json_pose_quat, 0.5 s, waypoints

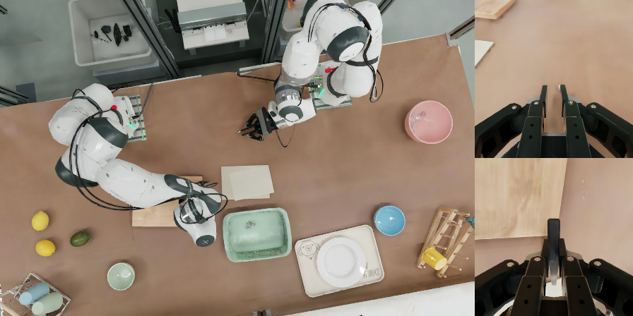R 337 -175 64, -58 -5 -82, -82 2 58, 12. L 127 65 34, 7 -85 -52, -100 -7 -3, 19. Camera 344 -4 1380, -7 1 -100, 18 98 0
{"right": {"position": [0.337, -0.175, 0.064], "rotation": [0.232, 0.673, -0.674, -0.197], "gripper": 0.012}, "left": {"position": [0.127, 0.065, 0.034], "rotation": [0.326, 0.633, -0.601, 0.364], "gripper": 0.019}}

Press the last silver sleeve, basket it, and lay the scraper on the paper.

{"right": {"rotation": [0.228, 0.673, -0.675, -0.198], "gripper": 0.000}, "left": {"position": [0.115, 0.067, 0.031], "rotation": [0.341, 0.631, -0.597, 0.360]}}
